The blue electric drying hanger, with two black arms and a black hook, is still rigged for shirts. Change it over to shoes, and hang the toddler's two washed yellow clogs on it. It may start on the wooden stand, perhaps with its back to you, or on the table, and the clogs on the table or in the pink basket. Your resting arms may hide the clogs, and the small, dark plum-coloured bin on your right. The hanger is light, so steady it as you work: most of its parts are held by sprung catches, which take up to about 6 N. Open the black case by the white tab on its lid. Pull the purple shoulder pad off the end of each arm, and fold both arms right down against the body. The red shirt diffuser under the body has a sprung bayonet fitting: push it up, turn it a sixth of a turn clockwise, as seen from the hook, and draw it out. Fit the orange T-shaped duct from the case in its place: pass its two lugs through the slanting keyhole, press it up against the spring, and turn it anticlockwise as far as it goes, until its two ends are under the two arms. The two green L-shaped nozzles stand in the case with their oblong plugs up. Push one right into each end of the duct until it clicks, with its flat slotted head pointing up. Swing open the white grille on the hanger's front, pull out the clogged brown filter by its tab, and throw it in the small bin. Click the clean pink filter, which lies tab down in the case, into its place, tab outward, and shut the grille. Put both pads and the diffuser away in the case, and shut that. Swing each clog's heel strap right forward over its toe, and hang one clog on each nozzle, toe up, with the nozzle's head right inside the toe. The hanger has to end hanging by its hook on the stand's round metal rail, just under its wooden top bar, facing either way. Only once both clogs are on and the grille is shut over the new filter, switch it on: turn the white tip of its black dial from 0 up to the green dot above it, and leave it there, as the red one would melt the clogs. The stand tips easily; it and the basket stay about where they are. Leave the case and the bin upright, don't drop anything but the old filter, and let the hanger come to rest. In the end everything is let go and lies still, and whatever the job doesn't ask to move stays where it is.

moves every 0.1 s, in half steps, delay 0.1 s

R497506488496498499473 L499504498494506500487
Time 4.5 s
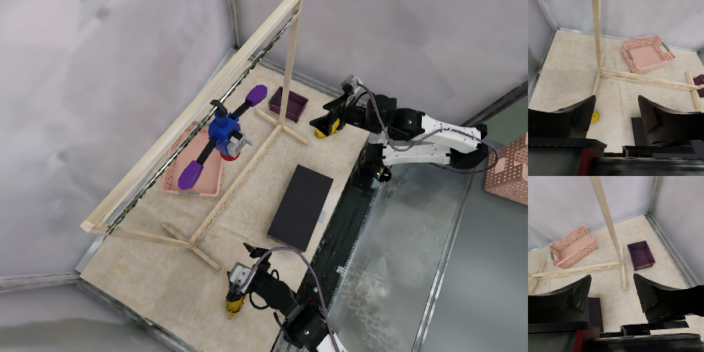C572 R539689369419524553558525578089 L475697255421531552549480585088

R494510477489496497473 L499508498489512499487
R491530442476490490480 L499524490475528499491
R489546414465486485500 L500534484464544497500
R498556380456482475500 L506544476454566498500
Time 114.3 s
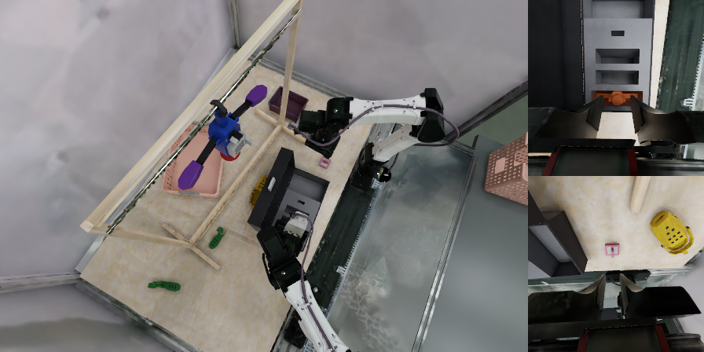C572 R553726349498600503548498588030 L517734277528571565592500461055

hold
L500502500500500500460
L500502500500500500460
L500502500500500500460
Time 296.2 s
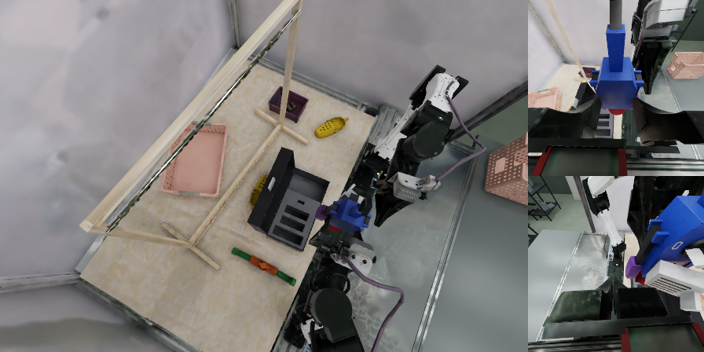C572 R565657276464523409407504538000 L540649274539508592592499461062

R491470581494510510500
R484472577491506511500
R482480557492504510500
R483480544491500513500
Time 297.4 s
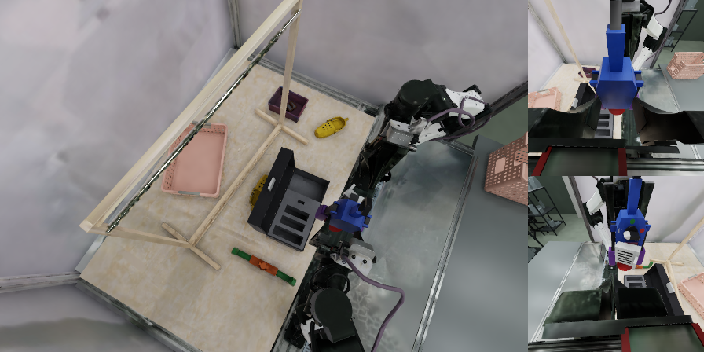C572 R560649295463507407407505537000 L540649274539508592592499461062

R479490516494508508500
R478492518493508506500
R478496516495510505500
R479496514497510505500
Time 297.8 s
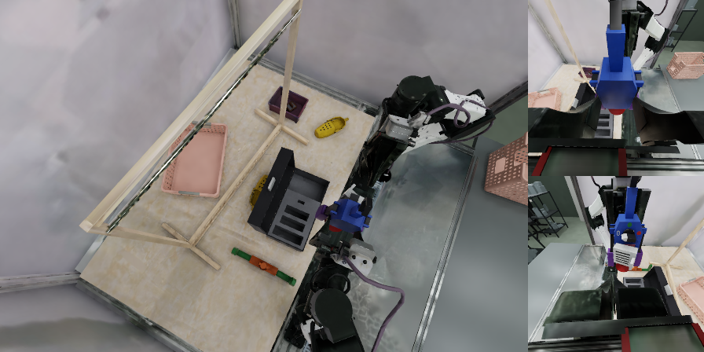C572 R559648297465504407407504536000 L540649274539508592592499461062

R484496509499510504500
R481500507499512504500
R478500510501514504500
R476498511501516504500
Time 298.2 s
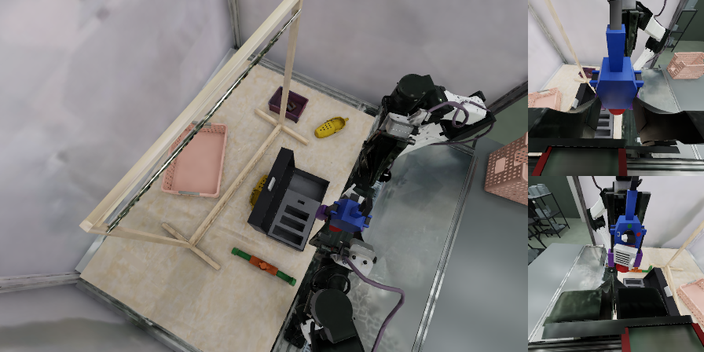C572 R560647297466503406406503534000 L540648274539508592592500461062

R478498510501516504500
R478498510501516504500
R478498510501516504500
R476498511501516504500
R476498511501516504500
R478498510501516504500
R478498512501516504500
R478498512501516504500
R478498512501516504500
R480498510501516504500
R480498510501516504500
R478498510501516504500
R476498511501516504500
R456502506501516502500
R435506499500516500500
R420498487499516504500
R408492473499516504500
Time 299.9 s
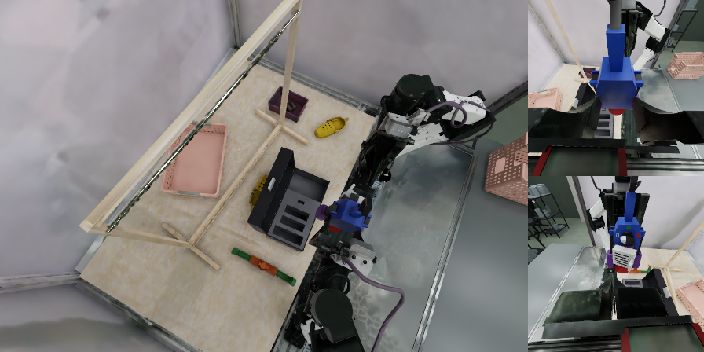C572 R557648296467503406406503533000 L540648274539508592592500461062

R412490466498516507500
R419484468498520509500
R432478479497522511500
R447470488496524516500
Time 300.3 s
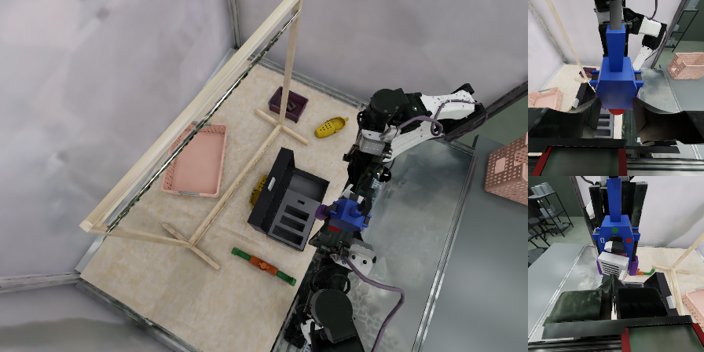C572 R548651289470505405405508530000 L540648274538508592592500462062

R456470498496522516500
R463472502495522514500
R462474506497522511500
R461476509497522511500 L501502504
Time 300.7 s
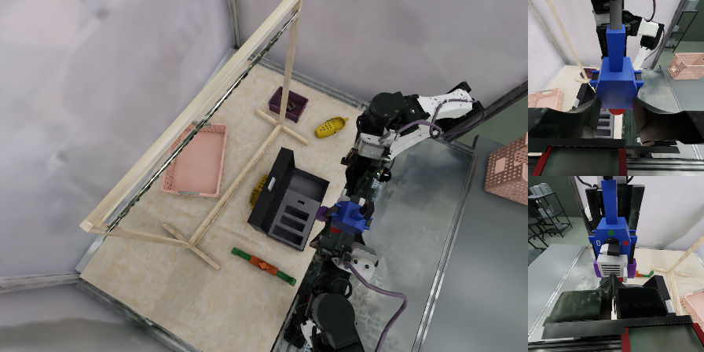C572 R547650287470504405405507530000 L540648273538507592592501462062

R468484519499522511500 L501502504
R473492532501520510500 L501502504
R480490549501520510500 L501502504
R489490557500518508500
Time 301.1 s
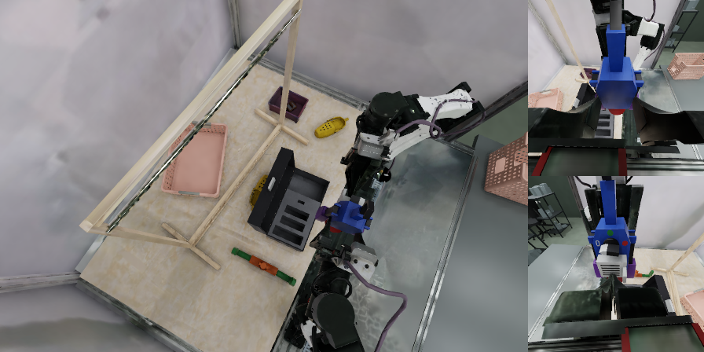C572 R546650288468504405405507532000 L540648274538507592592500462062

R499492556500516508500
R508496545502510506500 L502496493
R505502532503508503500 L502496493
R502502531503508503500 L502494493
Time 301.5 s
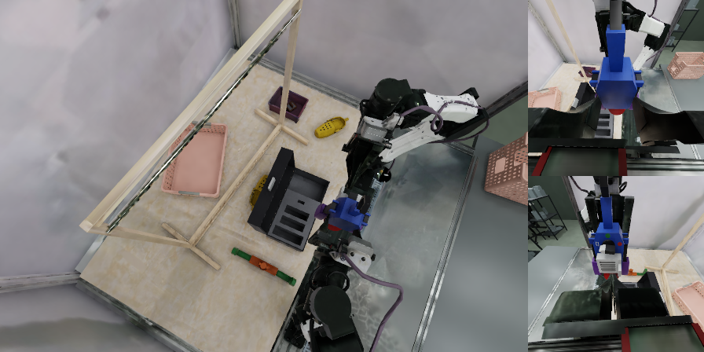C572 R547648295465502406406504535000 L540649275538509592592499462062

R501496535504510505500 L502494493
R498494532502512506500 L502494493
R498492523502512508500 L502494493
R497492511502510508500 L502496493
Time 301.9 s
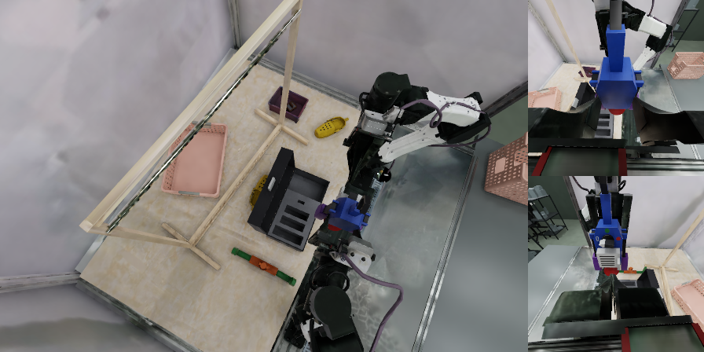C572 R548648299466502406406504534000 L540649275538509592592499462062

R492494510502510506500 L502496493
R484500511503514503500 L501496496
R480502510502514501500 L499498498
R478502512502516501500 L499498498
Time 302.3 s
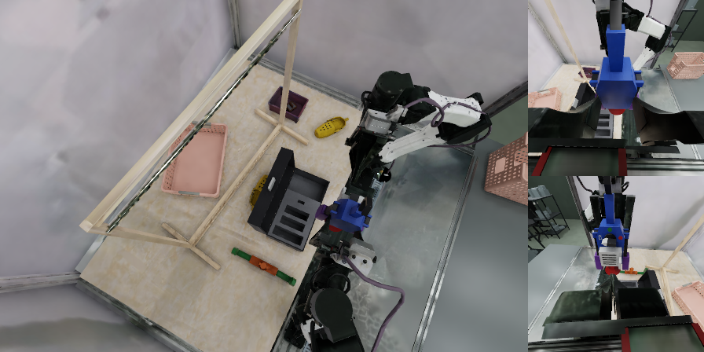C572 R549647299467502406406504533000 L540649274539508592592499461062

R478502512502516501500
R480502512502516501500
R480502512502516501500
R478502512502516501500
R478502512502516501500
R478502512502516501500
R478502512502516501500
R478502510502516501500
R480502510502514501500
R482500509502512501500
R486500508501512502500
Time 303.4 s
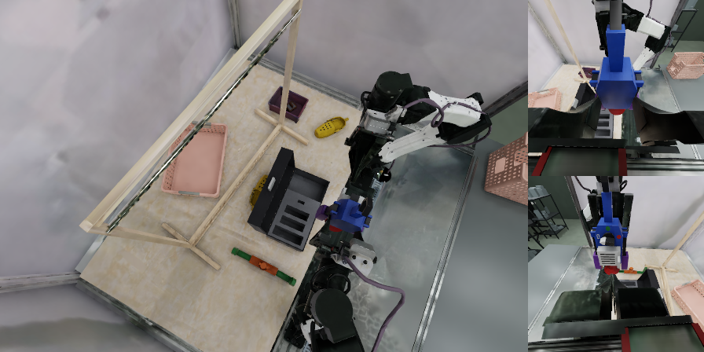C572 R549648299466502406406504534000 L540648274539508592592500461062

R486498508501512504500
R486498508501510504500
R488498508501510504500
R488498508501510504500
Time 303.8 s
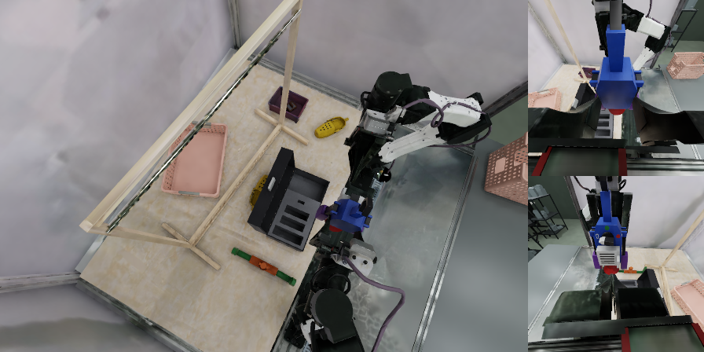C572 R549648299465502406406504535000 L540648274539508592592500461062

R488498508501510504500
R488498508501510504500
R488498508501510504500
R489498507501508502500
R491498506501506502500
R495498504
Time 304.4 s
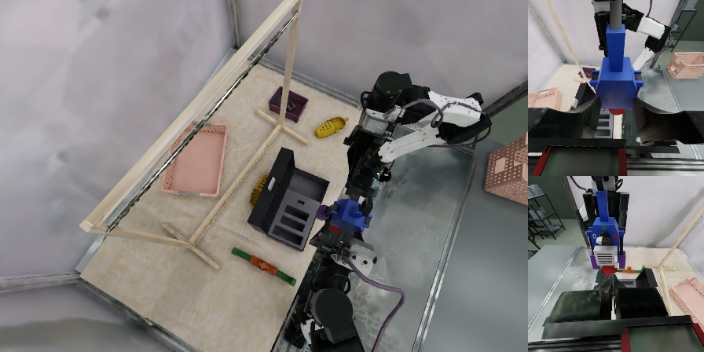C572 R547648300463503407407504538000 L540648274539508592592500461062

hold
hold
hold
hold
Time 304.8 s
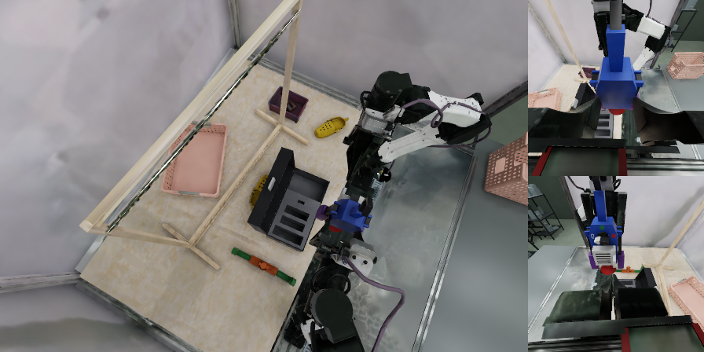C572 R547648300462503408408503538000 L540648274539508592592499461062

L495500505496498495490
L491502511491498490490
L472508526481488476490
L455514539472478464490
L434526562463468448490
L421538573458462437490
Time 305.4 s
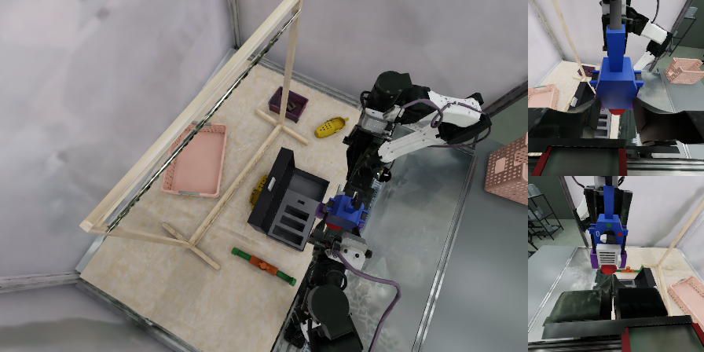C572 R547648300462503408408503538000 L536648278535510593593486467062

L408544579460454428490
L401542579462448423490
R497502503498506499540 L399544577470444421490
R491508506495514497540 L399542579478442421490
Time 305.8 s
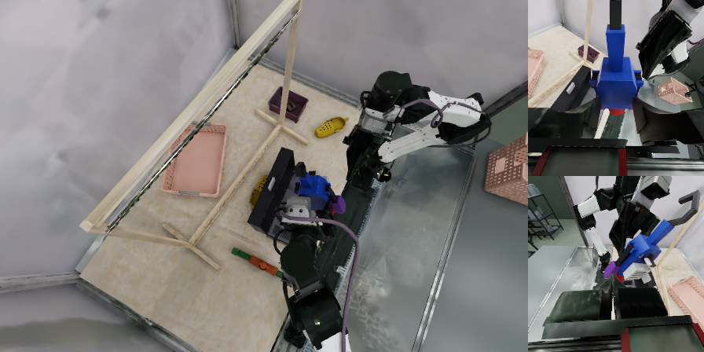C572 R547648300461503408408503539003 L524656290522522595588453491062

R481516520487530491540 L394538583487442421490
R469530529479542483540 L389540586492440419490
R450536538464556473540 L386542585498442416490
R436534546452568468528 L386536583504444414490
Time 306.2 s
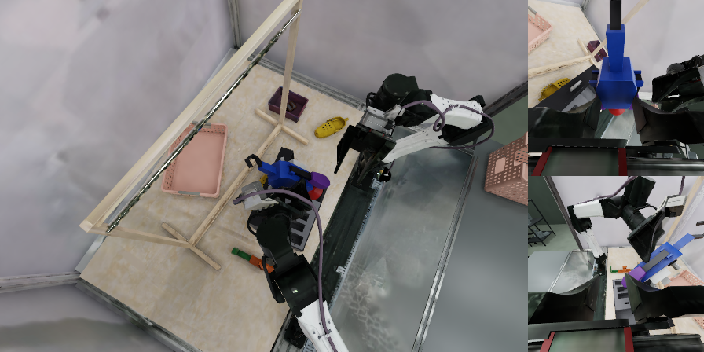C572 R546650302450499413413506550065 L510662302505526596565426517062

R424528556441574466506 L394510575507458413490
R421520561435578466500 L402486568511472412490
R420514563431578467500 L421470546510488421490
R420514565429580468500 L446452529508502431490
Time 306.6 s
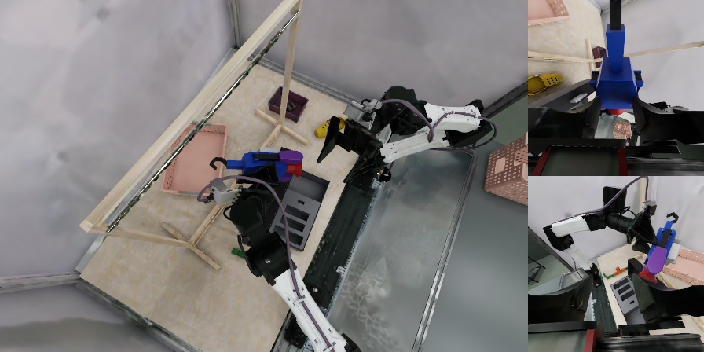C572 R536656310421492440441535573082 L492670315495531595519407531062

R422526565435580468500 L477444508509512450490
R425540566441580466500 L501448498508516462490
R438530562451572472500 L518470491503516472490
R447520558461564478500 L520490490499512480490
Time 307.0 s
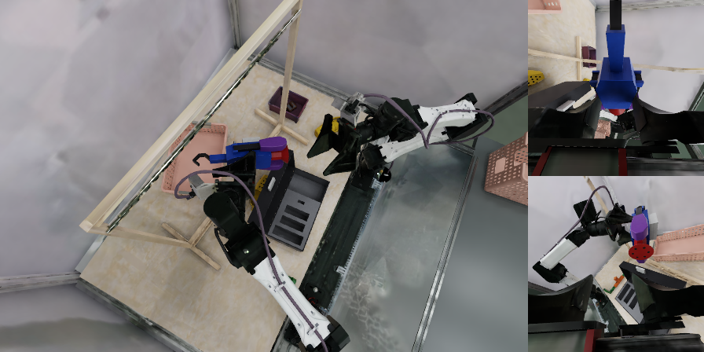C572 R528659316404493472474561575082 L487662317501525597504403525062

R463516545471550485500 L514500492496508485490
R476512533480536489500 L508502492496506486490
R487506522486524494500 L506502492497504488490
R496498516491514496500 L505500495497504490490
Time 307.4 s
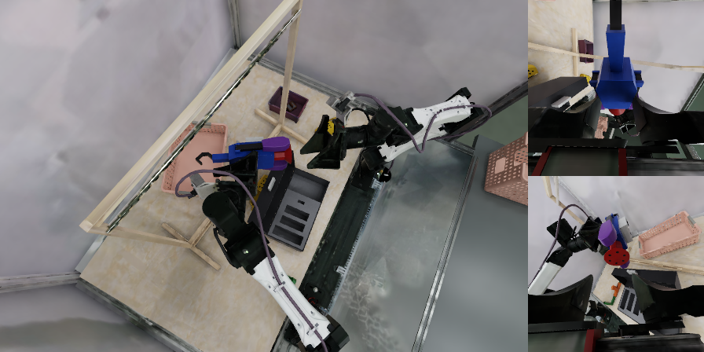C572 R523662321400499491492568573082 L488662317504526597502403526062

R498496507493508498500 L504500493497504490490
R498496501494504500500 L504500493497504490490
R499498498496500499500 L504500493498502492490
R499502496 L505502495498502492490
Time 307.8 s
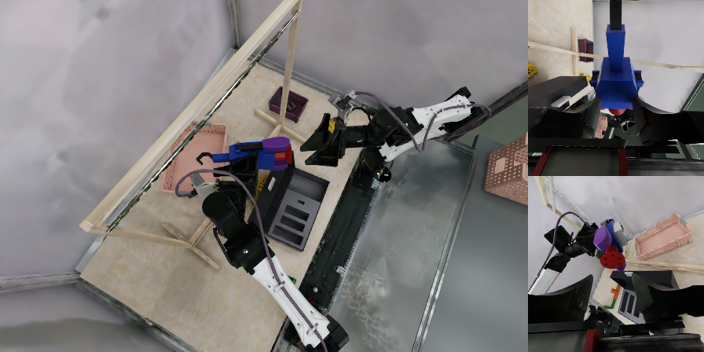C572 R522662323400499496496570572082 L488662317505526597501403526062

R498502494 L505502495498502492490
R500502494 L505502495498502492490
R500502492 L505502495498502492490
R500502494 L505502495498502492490
R500502494 L504502493498502494490
R500502494 L503502495498502494490
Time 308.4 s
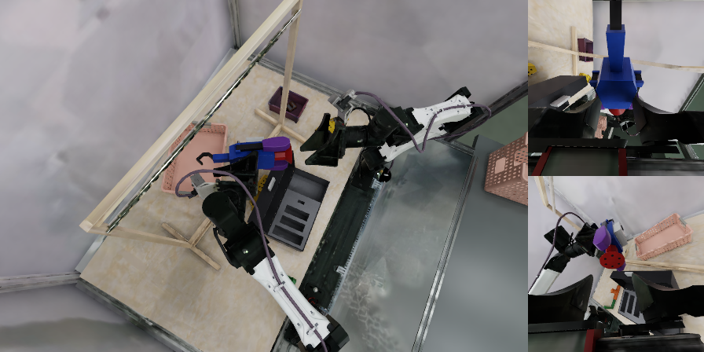C572 R522662323400499496496570572082 L488662317505526596500403526062

R500502494 L503502495
R500502494 L503502495
R500502494 L501502496
R500502494 L501502496
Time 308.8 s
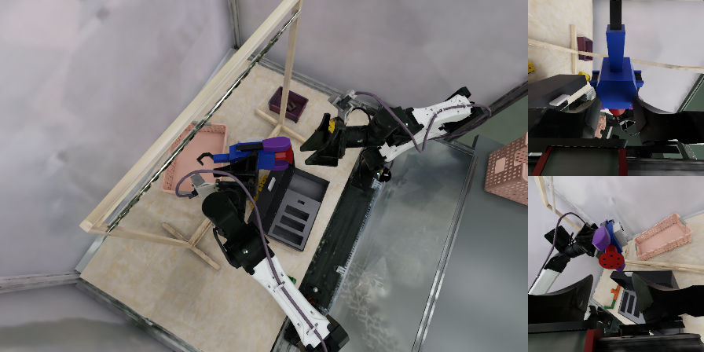C572 R522662323400499496496570572082 L488662316506526596499403526062

R498502494 L501502496
R499502496 L501502496
R499502496 L501502496
R499502496 L501502496
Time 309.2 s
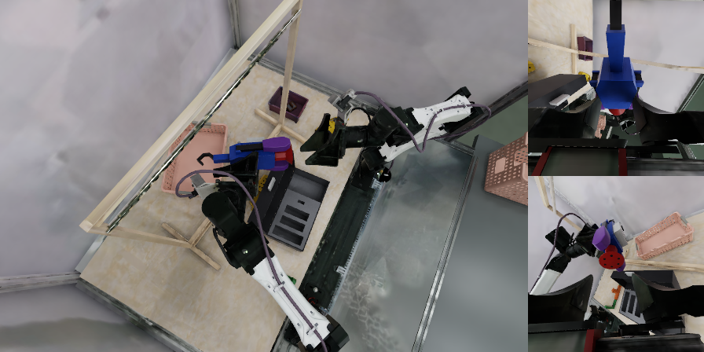C572 R522662323400499496496571571082 L488662316506526596499403526062

R499502496
hold
R499502496
R499502496
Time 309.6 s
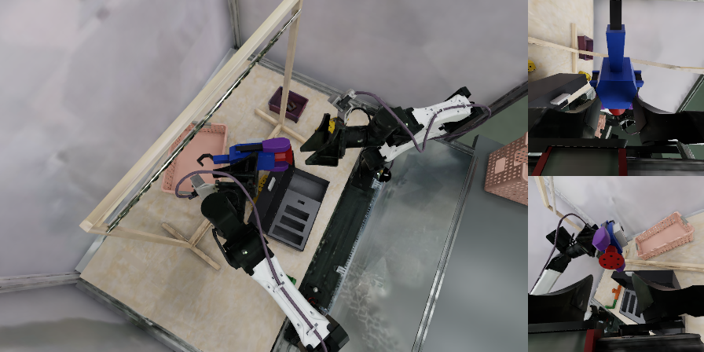C572 R522662323400499496496571571082 L488662316506526596498404527062

R495506495
R488510493502498499500
R478500496501498502500
R470486498500498506500
R460480498498500509500
R458472499497500511500
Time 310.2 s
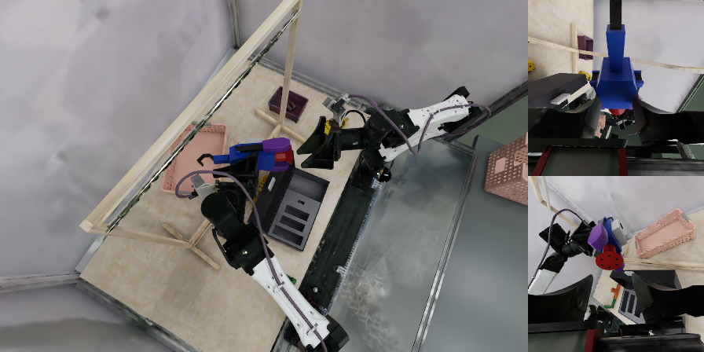C572 R518665321400502495498570571082 L488662316506526596498404527062

R463466502497500513500
R469462502496500516500
R476462502494498516500
R478462502494498514500
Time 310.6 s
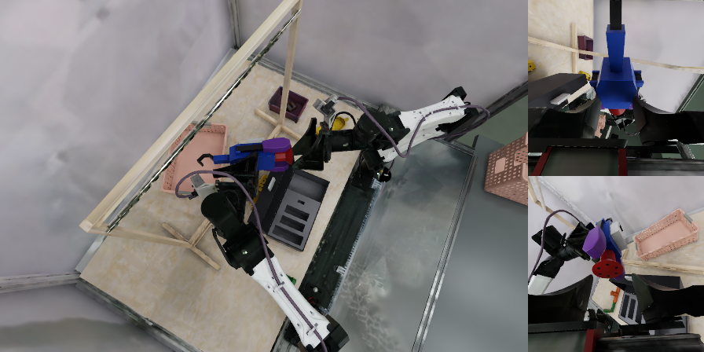C572 R513665321400501495498570571082 L488662316506526596498404527062

R482466503495498514500
R486466502495500512500
R488468503497500511500
R491470505497500511500
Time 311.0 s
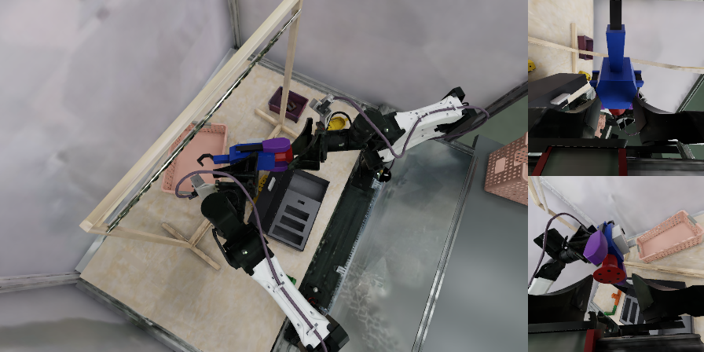C572 R511664321400500495496571570082 L488662316506526596498404527062

R493470504497500511500
R495472505496500509500
R497474505498500509500
R498482507498500507500
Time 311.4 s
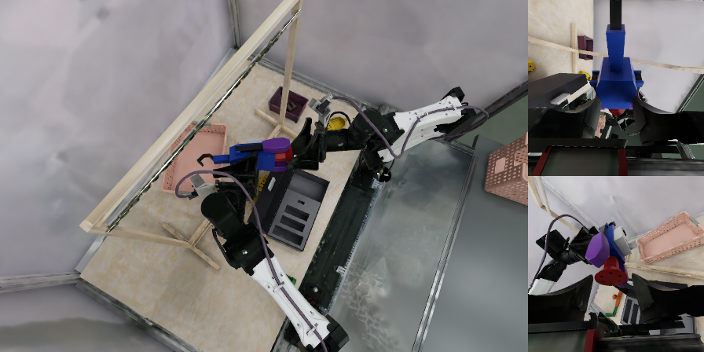C572 R510664320400499494496571570082 L488662316506526596498404527062

R500486506500502506500
R500486506500502506500
R500488506
R500486506
R499486504
R499486504
R499486504
R499486504
R499486504
R499488504
R499492504
R500494506
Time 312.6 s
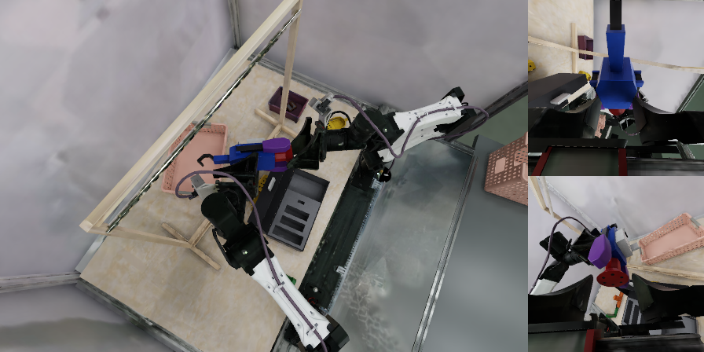C572 R510662320400497495494572569082 L488662316506526596498404527062

R501498504
hold
hold
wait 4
R501502502502500499460
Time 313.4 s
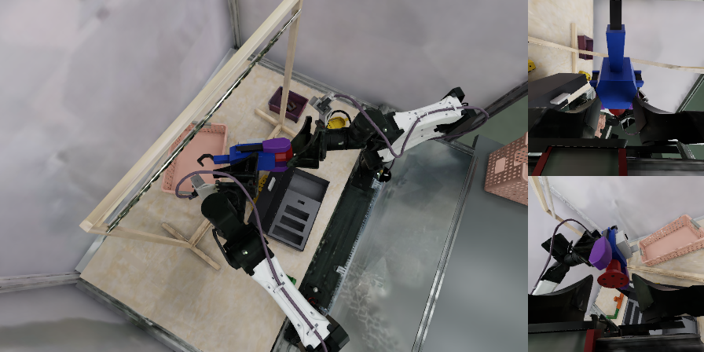C572 R510662321400496495494572569082 L489662316506526596498404526062

R501502502502500499460
R501502502502500499460
R501502502502500499460
R501502502502500499460
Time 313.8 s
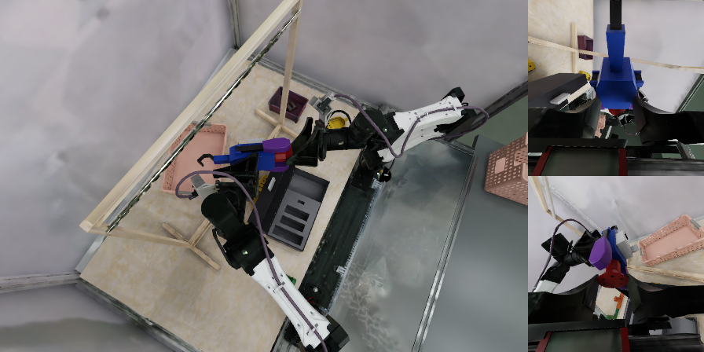C572 R510662321400496495494572569057 L489662316506526596498404527062

R501502502502500499460
hold
hold
hold
hold
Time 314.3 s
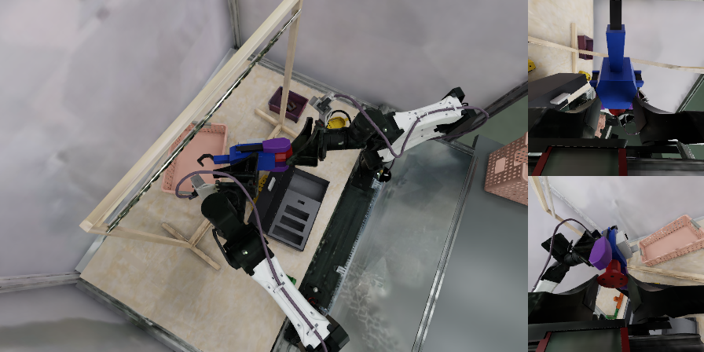C572 R510662321400496495494572570057 L489662316506526596498404527062

R499502502 L520498499499510498490
R495502505500504500490 L538498496500520494490
R491502506 L561494490501530489490
R488502508498506501490 L583492484503542487490
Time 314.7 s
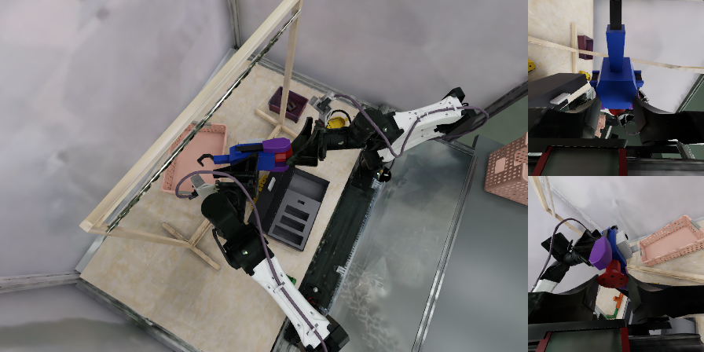C572 R510662321400496494493571570057 L489662316507526596498404526062

R484502511498508501490 L601488477502552483490
R480502512498510501490 L618484470502560479490
R481502513498510501490 L616486470502558479490
R479502514498510501490 L614486471503558481490
